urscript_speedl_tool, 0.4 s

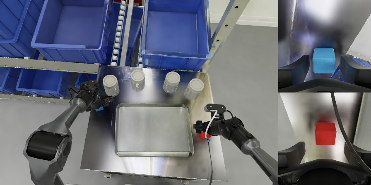R 321 772 230, 3 96 27, -99 0 10, 84. L -201 793 352, -6 98 20, -95 0 -30, 60. Camera 819, 1 88 48, 100 -1 0

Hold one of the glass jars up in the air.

speedl(in_tool([-0.108, 0.010, 0.030, -0.13, -0.60, -0.16]), a=5) # right
rq_move(0) # right
speedl(in_tool([0.013, -0.044, -0.104, 0.08, -0.04, 0.45]), a=5) # left
rq_move(0) # left
